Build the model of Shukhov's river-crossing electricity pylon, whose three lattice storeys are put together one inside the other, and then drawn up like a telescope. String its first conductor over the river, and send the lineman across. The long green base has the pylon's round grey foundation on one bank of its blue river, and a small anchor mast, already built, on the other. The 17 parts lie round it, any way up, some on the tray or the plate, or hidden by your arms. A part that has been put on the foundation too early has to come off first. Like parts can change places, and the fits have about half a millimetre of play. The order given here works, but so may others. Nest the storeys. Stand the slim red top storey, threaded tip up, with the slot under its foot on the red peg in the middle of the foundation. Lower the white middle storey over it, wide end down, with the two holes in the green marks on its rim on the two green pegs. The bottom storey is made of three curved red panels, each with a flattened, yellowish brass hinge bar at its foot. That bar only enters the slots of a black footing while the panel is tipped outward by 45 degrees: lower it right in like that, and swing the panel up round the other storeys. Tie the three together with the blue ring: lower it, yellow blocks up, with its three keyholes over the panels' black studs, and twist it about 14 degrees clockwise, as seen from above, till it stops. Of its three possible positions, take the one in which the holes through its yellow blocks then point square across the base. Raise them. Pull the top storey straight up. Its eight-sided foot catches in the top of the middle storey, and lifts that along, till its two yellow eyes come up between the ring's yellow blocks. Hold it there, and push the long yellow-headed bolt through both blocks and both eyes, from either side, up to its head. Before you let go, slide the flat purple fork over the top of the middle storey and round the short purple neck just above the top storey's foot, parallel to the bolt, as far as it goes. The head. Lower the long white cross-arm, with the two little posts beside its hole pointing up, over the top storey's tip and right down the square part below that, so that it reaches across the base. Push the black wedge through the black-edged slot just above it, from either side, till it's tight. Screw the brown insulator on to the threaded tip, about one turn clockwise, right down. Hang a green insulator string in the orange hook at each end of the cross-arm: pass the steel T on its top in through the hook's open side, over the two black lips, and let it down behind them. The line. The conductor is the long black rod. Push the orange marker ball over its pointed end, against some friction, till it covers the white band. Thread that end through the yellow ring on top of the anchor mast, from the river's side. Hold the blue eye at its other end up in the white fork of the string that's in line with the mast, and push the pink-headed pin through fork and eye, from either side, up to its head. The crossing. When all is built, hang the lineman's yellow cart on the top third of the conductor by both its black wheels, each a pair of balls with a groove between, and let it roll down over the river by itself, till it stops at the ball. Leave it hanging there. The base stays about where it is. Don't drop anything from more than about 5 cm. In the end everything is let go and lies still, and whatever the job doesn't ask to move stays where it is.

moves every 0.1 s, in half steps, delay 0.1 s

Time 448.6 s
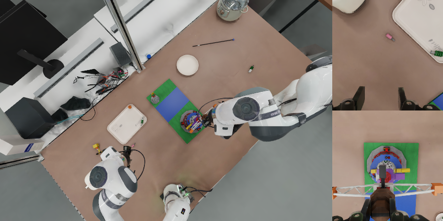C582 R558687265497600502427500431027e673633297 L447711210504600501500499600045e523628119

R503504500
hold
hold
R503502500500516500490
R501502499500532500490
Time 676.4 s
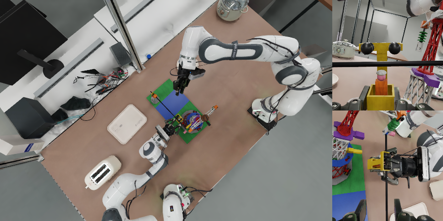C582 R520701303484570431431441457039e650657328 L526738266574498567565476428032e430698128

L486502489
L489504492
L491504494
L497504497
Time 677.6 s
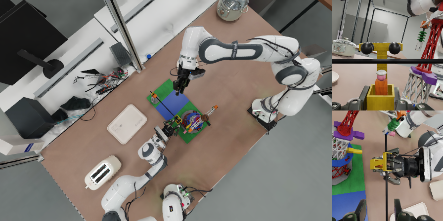C582 R520701303484570431431441457039e650657328 L525738264574499567564475428032e430696126

hold
hold
L500504500
L500508500
L501512499
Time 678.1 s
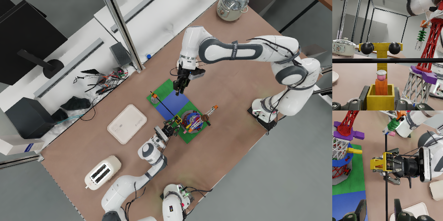C582 R520701303484570431431441457039e650657328 L525739264575499567564475428032e430696126

L501512499
L503508500
L501504501
hold
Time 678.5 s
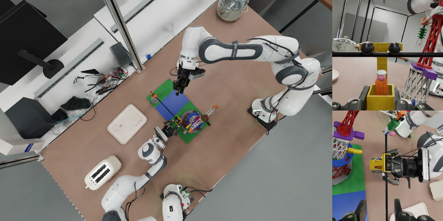C582 R520701303484570431431441457039e650657328 L524740264575500567564475428032e430696126

hold
hold
hold
hold
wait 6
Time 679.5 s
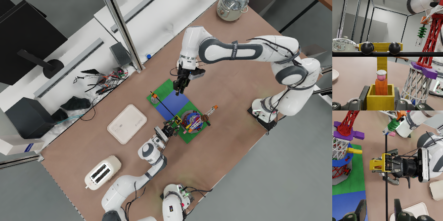C582 R520701303484570431431441457039e650657328 L524740264575500567564475428032e430696126

hold
hold
hold
hold
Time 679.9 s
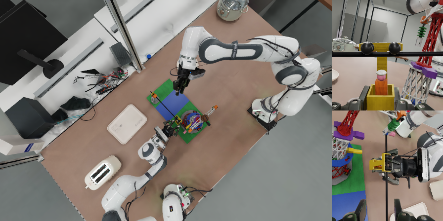C582 R520701303484570431431441457039e650657328 L525740264575500566564476427032e430696126

hold
hold
hold
hold
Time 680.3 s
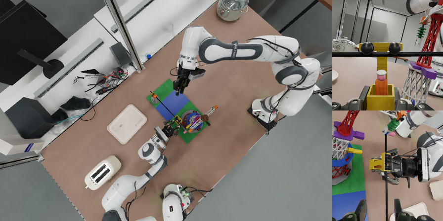C582 R520701303484570431431441457039e650657328 L525740264575499566564475427032e430697126

hold
hold
hold
hold
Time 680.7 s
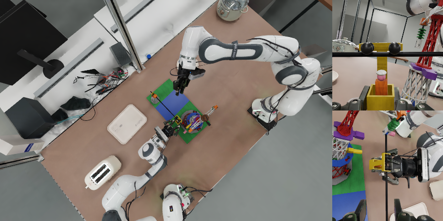C582 R520701303484570431431441457039e650657328 L525740264575498567564475427032e430697126

hold
hold
hold
L501500499500500500514
L501500499500500500512
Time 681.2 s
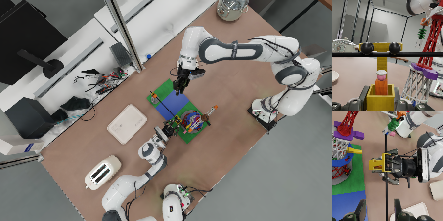C582 R520701303484570431431441457039e650657328 L525740264575498567564475428032e430697126

L501500499500500500512
L501500499500500500508
L501500499
L501500499
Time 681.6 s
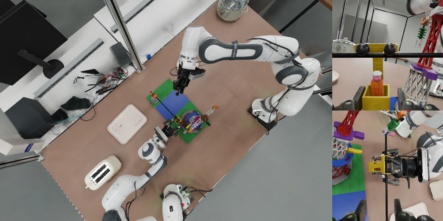C582 R520701303484570431431441457039e650657328 L525740264575498567564475428044e430697127

L501500499
L501500499
L501502499
L501502499
L500502500
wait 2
L503514497
L504526496
L507534493
L508538494
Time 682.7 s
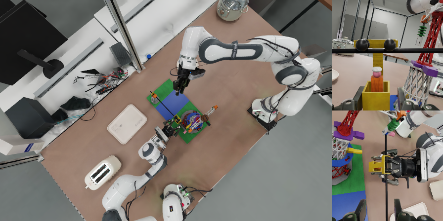C582 R520701303484570431431441457039e650657328 L525743263575499567564475428044e430699127

L506536494
L504536493
L488530483
L473524474
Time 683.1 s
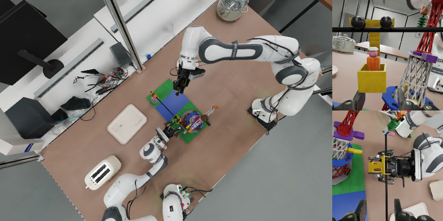C582 R520701303484570431431441457039e650657328 L526749262574499567564475428044e430702126

L454516461
L441506449
L451500450
L457498441
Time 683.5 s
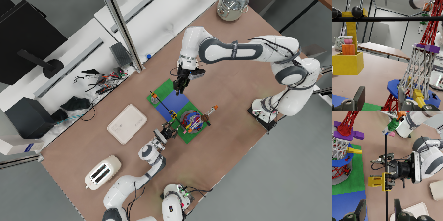C582 R520701303484570431431441457039e650657328 L520752260572497569566476429044e429702122

L467498440497508503500
L471498441496508504500
L474502444493510504500
L481502448493510504500
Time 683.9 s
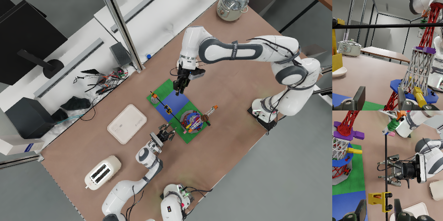C582 R520701303484570431431441457039e650657328 L514751255572495570567477429044e430700115

L485504452493510504500
L488504455493510504500
L488504458493508504500
L487504456492508503500
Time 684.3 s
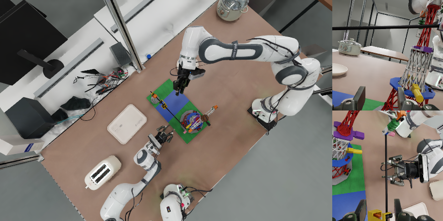C582 R520701303484570431431441457039e650657328 L512751253572496569567477429044e430697112

L487502456493508502500
L488502458493508502500
L492502462494508503500
L497504466493508504500
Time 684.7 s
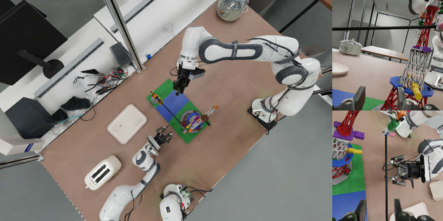C582 R520701303484570431431441457039e650657328 L510751251572496569567477429044e431695111

L501502467493510504500
L502502469494510503500
L501502470493510502500
L498506473493506504500
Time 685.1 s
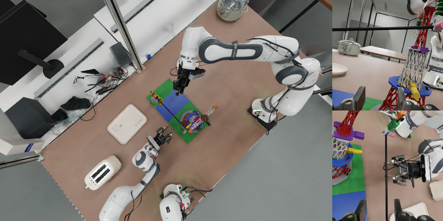C582 R520701303484570431431441457039e650657328 L511750250573495568565476428044e431693110

L494508480493504504500
L494508486496502504500
L494504494
hold
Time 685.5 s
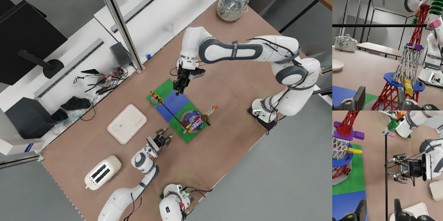C582 R520701303484570431431441457039e650657328 L510751246575498566564475427044e432689109

L500500506
L502498507
L502498507
L502498507
L502498507
L502498507
L502498507
L502498507
L500498508
L499498507
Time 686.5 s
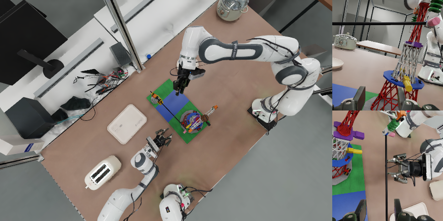C582 R520701303484570431431441457039e650657328 L510752246575499566564475427044e432688109

L497498506
L496498507
L494500506
L494502506
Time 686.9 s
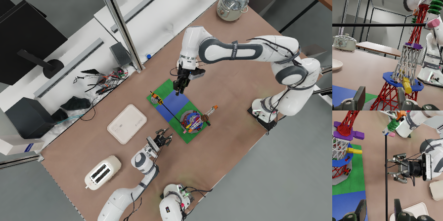C582 R520701303484570431431441457039e650657328 L510751247575498566564475427044e432689109

L497504503
L499504501
hold
hold
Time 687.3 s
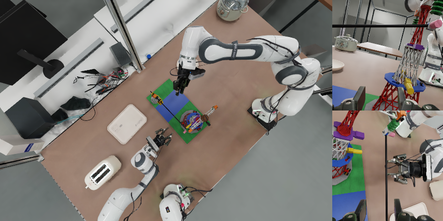C582 R520701303484570431431441457039e650657328 L510751247574498567564475428044e432690109

hold
hold
hold
hold
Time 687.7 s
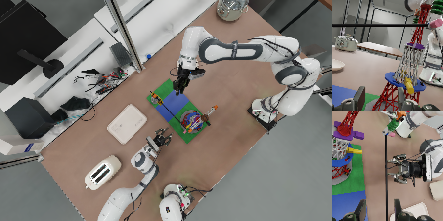C582 R520701303484570431431441457039e650657328 L510751247574498567564475428044e432690109

hold
hold
hold
hold
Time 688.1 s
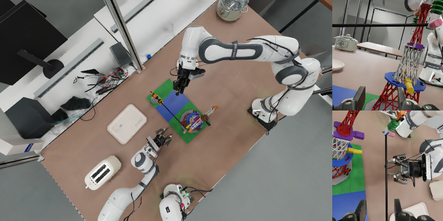C582 R520701303484570431431441457039e650657328 L510751247574498567564475427044e432690109

hold
hold
hold
hold
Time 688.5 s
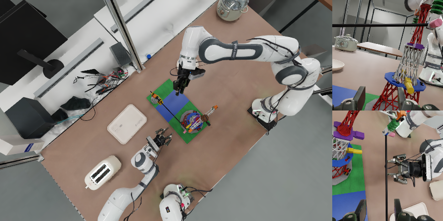C582 R520701303484570431431441457039e650657328 L510751247574498567564475427044e432690109

done
